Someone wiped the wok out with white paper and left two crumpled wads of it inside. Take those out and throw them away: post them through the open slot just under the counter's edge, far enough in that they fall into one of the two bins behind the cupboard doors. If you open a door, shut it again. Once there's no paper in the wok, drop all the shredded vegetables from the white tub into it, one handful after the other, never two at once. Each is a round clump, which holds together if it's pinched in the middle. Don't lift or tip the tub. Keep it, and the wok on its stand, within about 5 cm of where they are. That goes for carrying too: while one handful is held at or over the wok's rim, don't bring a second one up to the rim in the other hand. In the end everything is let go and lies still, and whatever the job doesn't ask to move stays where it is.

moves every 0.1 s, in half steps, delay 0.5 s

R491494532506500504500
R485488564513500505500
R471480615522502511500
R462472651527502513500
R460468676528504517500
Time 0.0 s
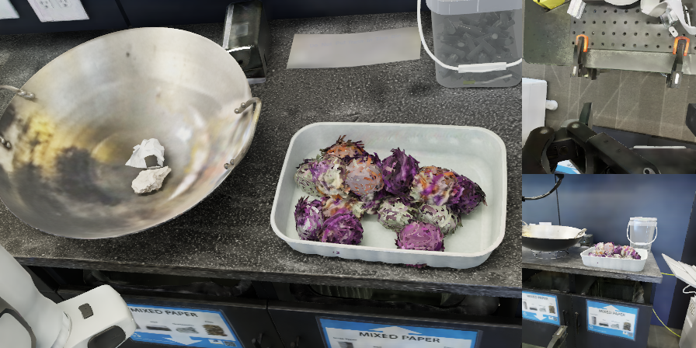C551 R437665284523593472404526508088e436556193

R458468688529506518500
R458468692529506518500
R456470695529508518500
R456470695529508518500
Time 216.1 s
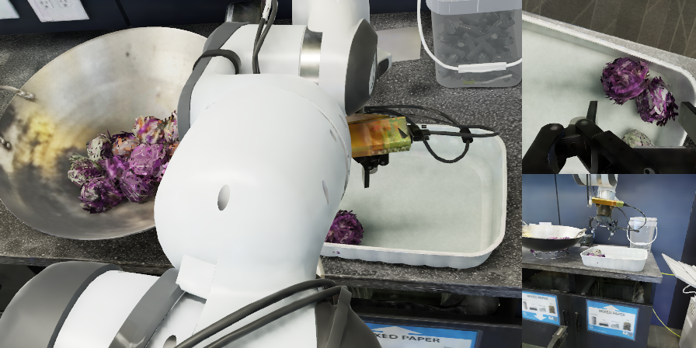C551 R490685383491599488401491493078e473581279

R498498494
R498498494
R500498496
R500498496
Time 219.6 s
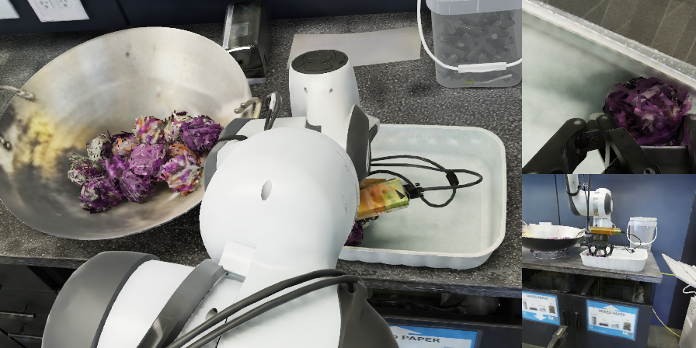C551 R488716379497599488402495481050e475590284

hold
hold
hold
hold
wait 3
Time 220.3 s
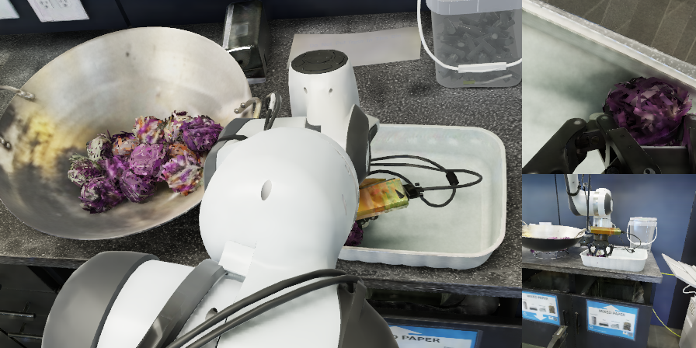C551 R488715379497599488402495481050e475590285

hold
R498474501
R497452503
R483406500
R467366494
R436338481501500502490
R411326472
R382340460502500499490
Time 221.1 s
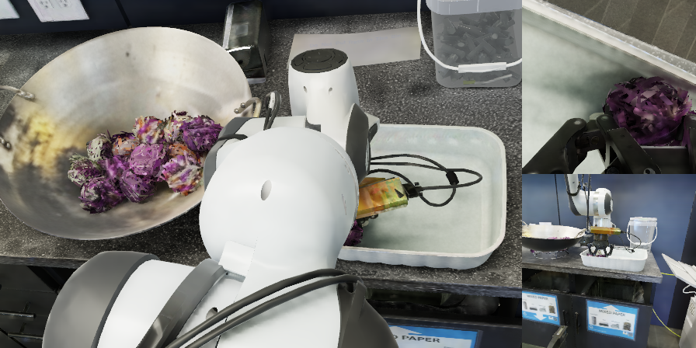C551 R488715380497599489402495482050e475589284

R364360447502498499490
R350388445501498497490
R346408446501500497490
R341428455503500497490
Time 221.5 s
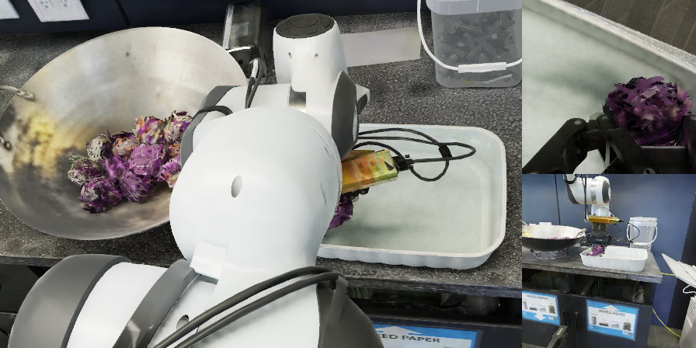C551 R484700384497600491402495482050e472584282

R340440464503500497490
R340456479506500498490
R341466491
R344482510506502498490
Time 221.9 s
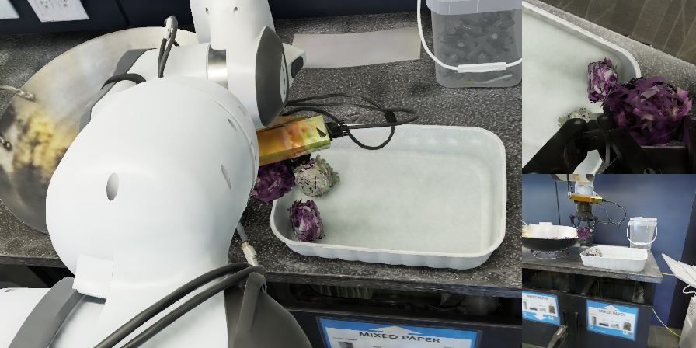C551 R463680385497600495402496481050e463573275

R347492528507500497490
R353510552507500497490
R354528570508500499490
R369556582
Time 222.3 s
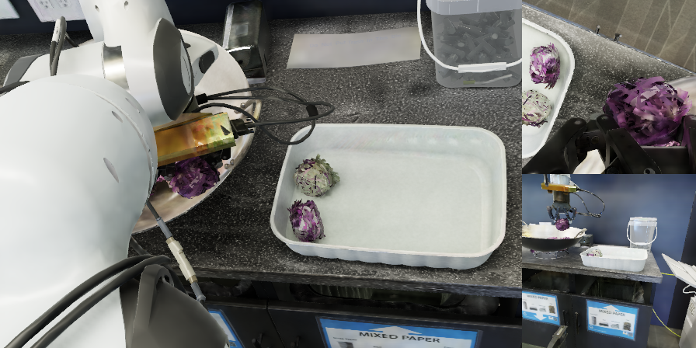C551 R437671384497600498402497481050e455568272

R383576589
R425586576
R457584559
R486556540
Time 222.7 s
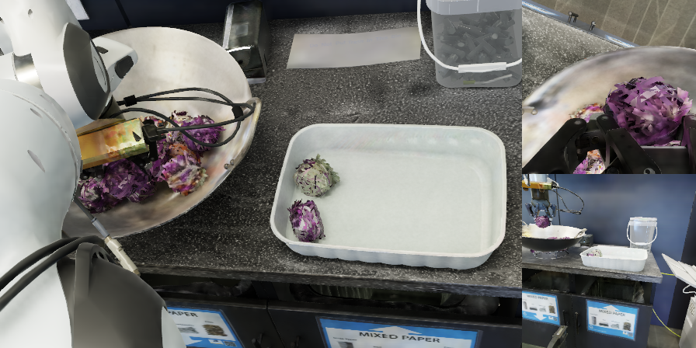C551 R412669387499600502402499481050e447571275

R502522527
R506498519504500498528
R507486512503500497529
R505484507503498497529
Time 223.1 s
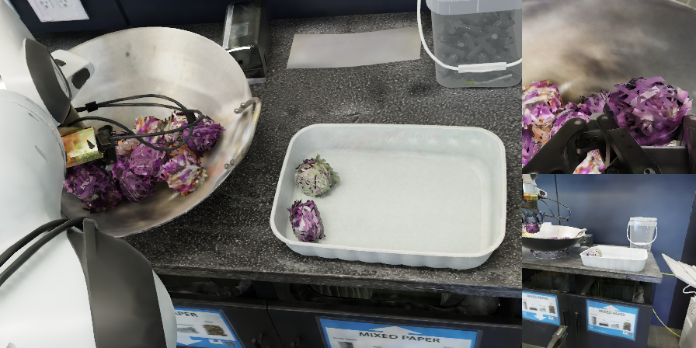C551 R393680396498600504402499481050e441582286

R505488502503498497521
R506494498501498497512
R505496496
R504496494
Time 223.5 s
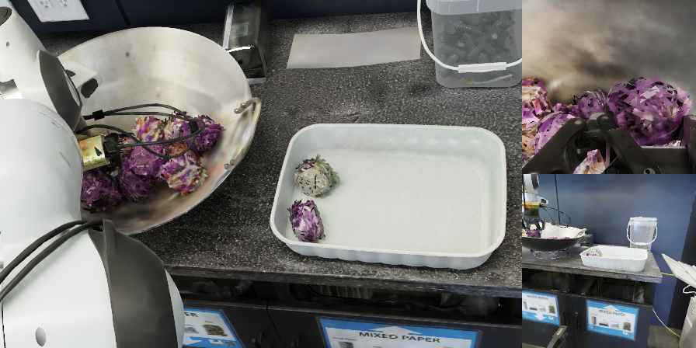C551 R392686400497600503402498482053e440588291

R504496494
R503496492
R501496493
R501498493
